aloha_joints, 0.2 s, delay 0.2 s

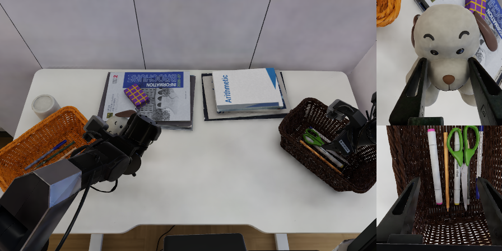R joints -20 113 -81 44 18 -59, 358 -415 140, 34 21 -92, 64 -77 6, 66. L joints -35 109 -65 15 36 -82, 370 180 163, 70 23 -67, 64 -63 45, 46. Camera -1 19 873, 49 -2 -87, -2 -100 2
[-0.617, 1.907, -1.141, 0.258, 0.635, -1.426, 0.46, -0.355, 1.978, -1.422, 0.772, 0.315, -1.031, 0.67]

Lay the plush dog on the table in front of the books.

[-0.857, 2.124, -1.053, -0.278, 0.915, -0.943, 0.27, -0.378, 2.174, -1.727, 0.982, 0.343, -1.130, 0.67]
